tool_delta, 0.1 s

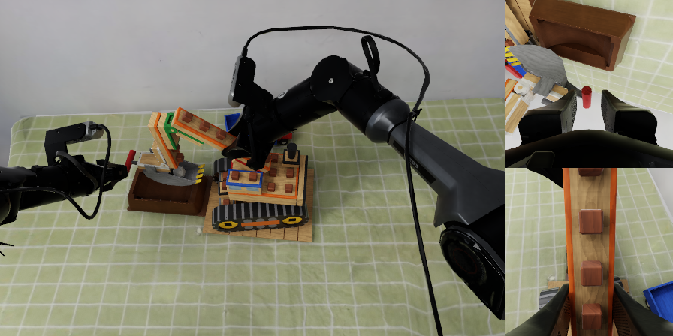R -63 505 373, -71 69 9, 12 -1 99, 31. L -290 574 366, 35 73 60, -93 35 11, 26. Camera 711, -4 84 54, 100 5 0

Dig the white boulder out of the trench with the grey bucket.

R499502500495500505496 L500509476495501504501
